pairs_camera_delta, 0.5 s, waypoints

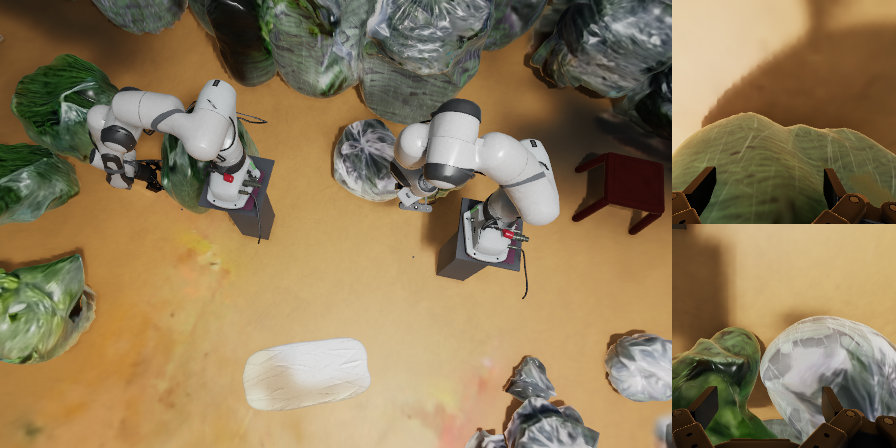R 310 -142 1657, 3 -2 100, -99 -12 3, 88. L -801 -206 1922, 51 19 84, -18 -93 32, 88. Camera 1901, 2 -32 -95

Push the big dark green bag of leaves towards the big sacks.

R: position x=+0 y=+0 z=+0 rotation rx=-0.1 ry=-0.1 rz=+0.0 grip=+1 | L: position x=+42 y=-18 z=+2 rotation rx=+0.7 ry=+3.1 rz=-1.0 grip=-1
